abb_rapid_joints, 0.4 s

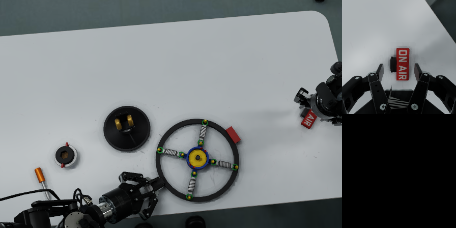R joints 83 -24 -65 50 17 28 -20, 413 -418 36, 13 -11 -99, -66 -75 -1, 64. L joints -50 27 27 -94 -61 -17 -15, 271 38 21, 34 -75 -57, 91 41 0, 21. Camera 159 14 1044, 28 -4 -96, -13 -99 0
T_ROB_R: MoveAbsJ [83.5,-23.8,-65.3,49.9,17.1,27.7,-19.7], vmax, fine, tool0;
T_ROB_R: g_MoveTo 63.7;
T_ROB_L: MoveAbsJ [-50.5,27.3,27.0,-93.9,-60.6,-17.4,-14.8], vmax, fine, tool0;
T_ROB_L: g_MoveTo 20.7;

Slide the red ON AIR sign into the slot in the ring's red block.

T_ROB_R: MoveAbsJ [80.8,-22.8,-65.2,47.2,17.3,27.7,-19.0], vmax, fine, tool0;
T_ROB_R: g_MoveTo 64.7;
T_ROB_L: g_MoveTo 0.0;
